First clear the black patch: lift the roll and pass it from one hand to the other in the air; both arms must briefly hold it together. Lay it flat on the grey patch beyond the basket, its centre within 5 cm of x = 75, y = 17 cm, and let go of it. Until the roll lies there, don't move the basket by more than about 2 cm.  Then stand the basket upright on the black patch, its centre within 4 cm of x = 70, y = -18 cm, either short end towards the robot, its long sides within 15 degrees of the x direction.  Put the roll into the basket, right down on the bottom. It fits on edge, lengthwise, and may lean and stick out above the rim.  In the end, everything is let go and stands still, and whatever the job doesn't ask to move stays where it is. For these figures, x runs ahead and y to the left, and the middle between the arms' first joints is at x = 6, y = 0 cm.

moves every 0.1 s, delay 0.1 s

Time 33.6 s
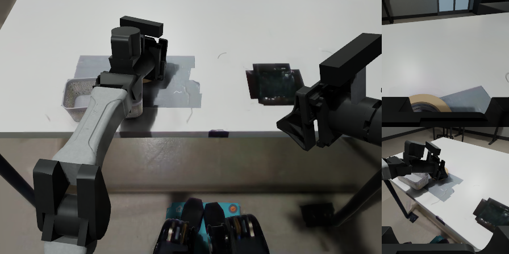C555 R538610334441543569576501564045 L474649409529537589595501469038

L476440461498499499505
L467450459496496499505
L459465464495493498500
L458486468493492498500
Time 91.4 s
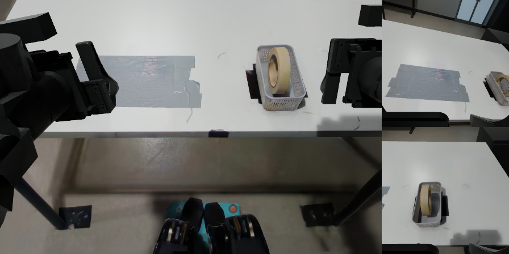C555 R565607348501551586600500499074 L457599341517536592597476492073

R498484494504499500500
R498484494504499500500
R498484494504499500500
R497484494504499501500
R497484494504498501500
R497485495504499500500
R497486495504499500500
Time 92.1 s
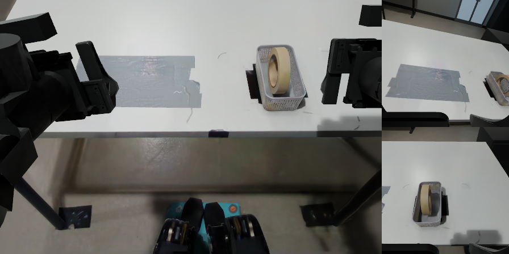C555 R565607348501551586600500499074 L457599341517536592597476492073

R498487495504499500500
R498487495504499501500
R497487496503499501500
R497488496503499500500
R498489496503499500500
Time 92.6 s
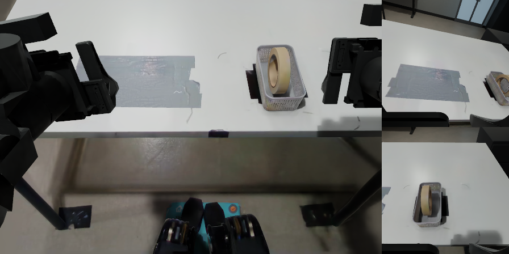C555 R565606347501550586600500499074 L457599341517536592597476492073

R498489496503499500500
R497489496503499500500
R498489496503499500500
R498489496503499500500
R497489496503499500500
R497489496503499500500
R497489496503499500500
R497489496503499501500
R497489496503498501500
R498490497503499500500
R498491497
R498492498
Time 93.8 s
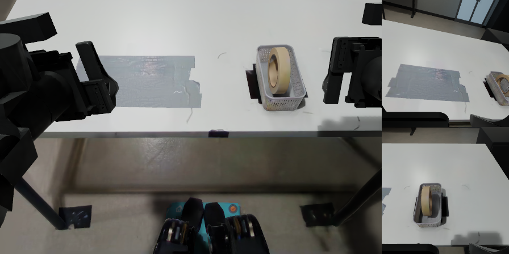C555 R565605347501550587600500499074 L457599341517536592597476492073

R498492498
R498492498
R498492498
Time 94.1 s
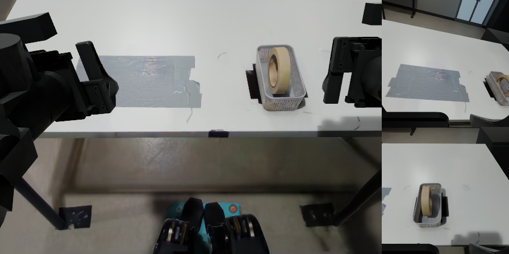C555 R565605347501550587600500499074 L457599341517536592597476492073

done
